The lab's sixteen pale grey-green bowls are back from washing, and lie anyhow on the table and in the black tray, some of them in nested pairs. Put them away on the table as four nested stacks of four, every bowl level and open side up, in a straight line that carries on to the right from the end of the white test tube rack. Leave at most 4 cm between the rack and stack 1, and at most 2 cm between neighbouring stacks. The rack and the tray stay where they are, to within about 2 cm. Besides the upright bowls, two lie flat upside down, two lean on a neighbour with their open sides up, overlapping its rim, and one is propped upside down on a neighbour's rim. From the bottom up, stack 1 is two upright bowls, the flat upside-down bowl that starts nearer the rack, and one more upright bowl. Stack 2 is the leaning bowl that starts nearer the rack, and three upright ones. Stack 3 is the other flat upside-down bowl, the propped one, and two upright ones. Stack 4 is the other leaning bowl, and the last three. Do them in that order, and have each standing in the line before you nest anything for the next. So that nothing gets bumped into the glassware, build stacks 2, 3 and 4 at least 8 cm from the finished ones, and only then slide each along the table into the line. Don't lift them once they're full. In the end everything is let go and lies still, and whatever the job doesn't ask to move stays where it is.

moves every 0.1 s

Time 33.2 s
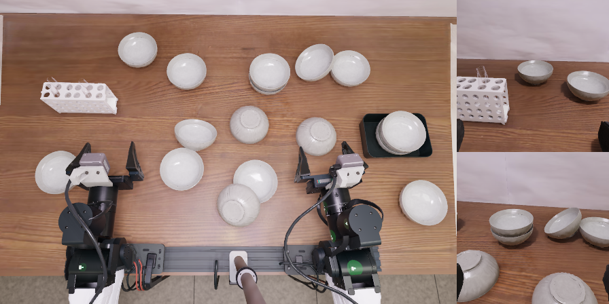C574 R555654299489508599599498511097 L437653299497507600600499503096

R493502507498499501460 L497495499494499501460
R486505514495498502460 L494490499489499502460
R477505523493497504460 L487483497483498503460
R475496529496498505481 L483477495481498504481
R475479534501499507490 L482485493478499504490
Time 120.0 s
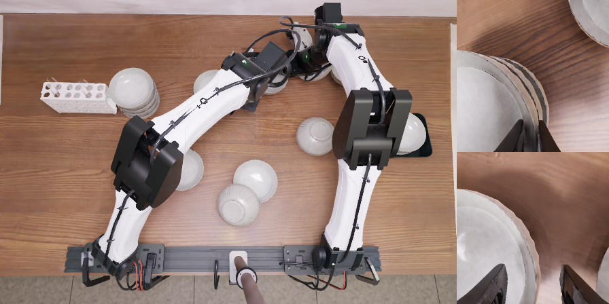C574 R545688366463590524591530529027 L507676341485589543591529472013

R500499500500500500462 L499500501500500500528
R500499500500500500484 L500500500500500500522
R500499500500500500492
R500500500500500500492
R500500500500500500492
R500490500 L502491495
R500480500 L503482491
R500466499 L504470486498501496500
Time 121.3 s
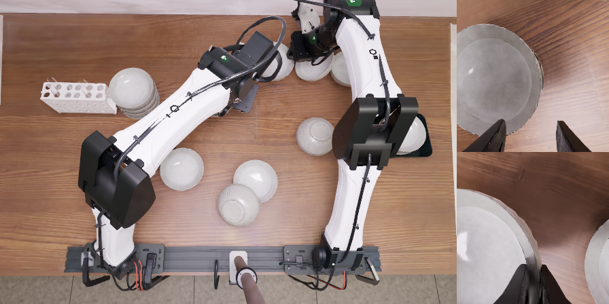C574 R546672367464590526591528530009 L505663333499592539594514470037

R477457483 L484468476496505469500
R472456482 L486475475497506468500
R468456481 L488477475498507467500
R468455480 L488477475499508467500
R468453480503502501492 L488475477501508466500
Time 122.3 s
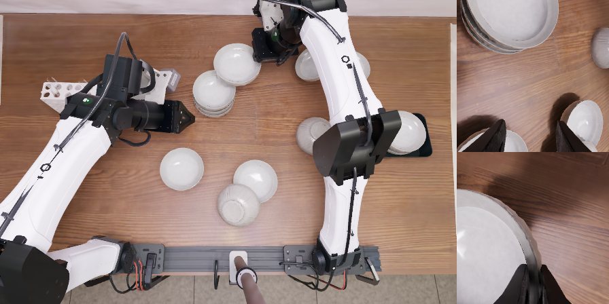C574 R519656353465592519591529530009 L479655314560575528580445475037

R476478488504503502492 L499473480504510475500
R479480493506503503492 L507476486506510482500
R482481496507503503492 L512481490505509489500
R482482496507502503492 L510484491505507492500
R484479499508501503492 L508487492504505494500
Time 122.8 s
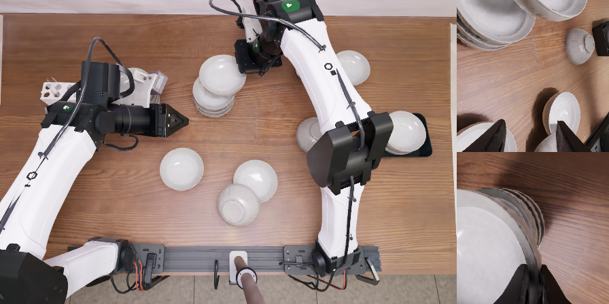C574 R511658348466593517592529528009 L477652311571566526571435472037

R487481501509501504492 L507488493504505494500
R492483502508502504492 L505489495503504495500
R494483503508502503492 L504493497502503497500
R493481505509501504492 L502497498
R492481504509500504492 L501498499
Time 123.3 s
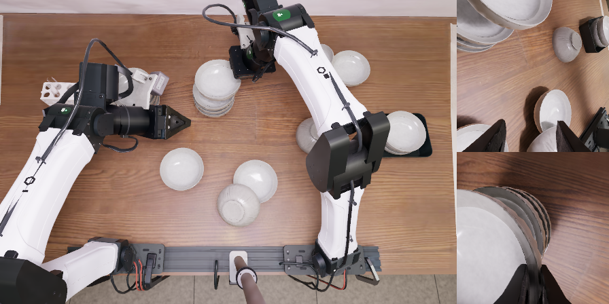C574 R508662347466593517592528527009 L479649309575561525566433466037

R492482503508500504492
R492481503508500504492
R493479504508500504492
R495477504508500503492
R496474504508500503492
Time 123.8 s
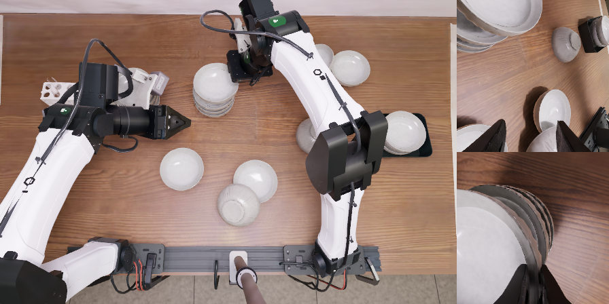C574 R507665347466592518592528528009 L479649309575561525566433466037

R496474504508500503492
R496474503507500504492
R496474503507500504492
R496476503506500503492
R497484502504500502492
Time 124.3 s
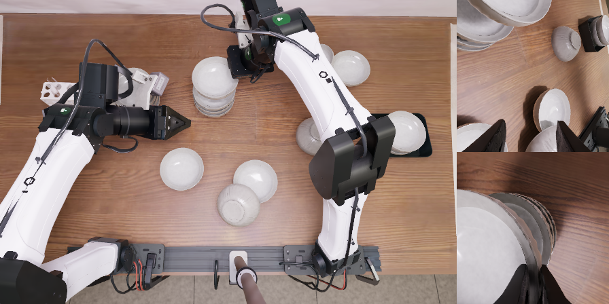C574 R507659347464591523591529529009 L479649309575561524566432466037

R497494501
R498500502
R499500502
R500500502
R500500502
R500501502
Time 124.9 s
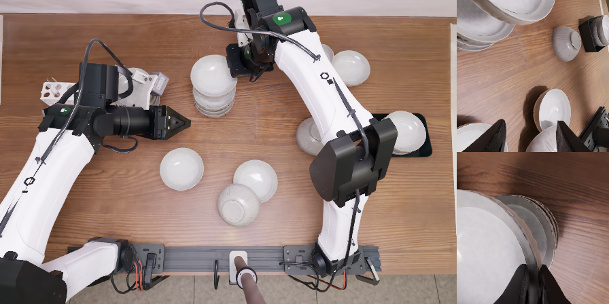C574 R506658347464590524591529529009 L479649309575561524566433466037

R500502502
R500503501
R500504500
R500505500
R500504500
R500504500
R500504500
R500504500
R500504500
R500503500
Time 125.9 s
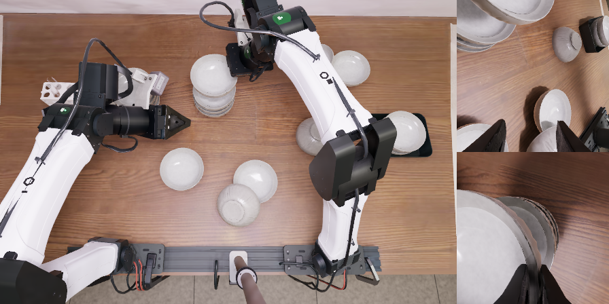C574 R506658348464590524591529529009 L479649309575561525566433466037

hold
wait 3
R500509500
R499517501
R499521501
R499523500
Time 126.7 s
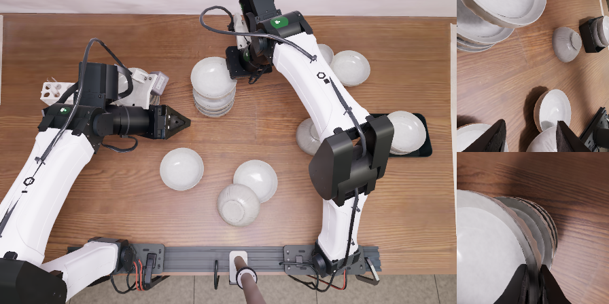C574 R506661348464590524591529529009 L479649309575561525566433466037

R498520501
R498518501
R499517500
R499515499
R499515498
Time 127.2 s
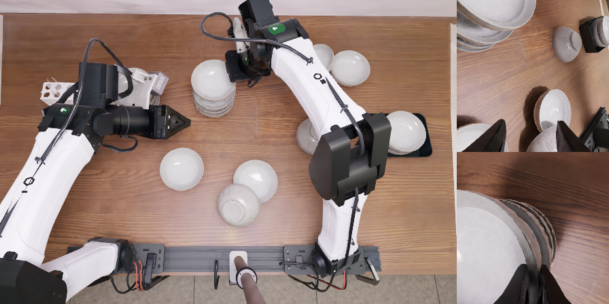C574 R506665349464590525591529530009 L479649309575561525566433466037

R499516498
R499517497
R500515497
R500513497
R499510497
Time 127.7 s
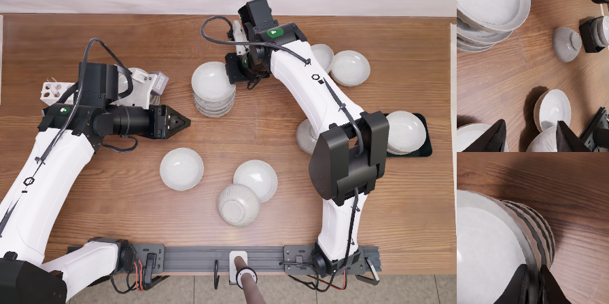C574 R505668349464590525591529530009 L479649309575561525566433466037

R500509497
R500509496
R500509496
R500508496
R499505497
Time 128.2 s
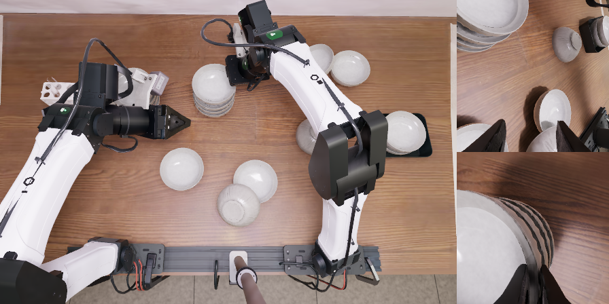C574 R506669349464590524591529529009 L479649309575561525566433466037

R499502498
hold
hold
hold
hold
R500499500500500500530
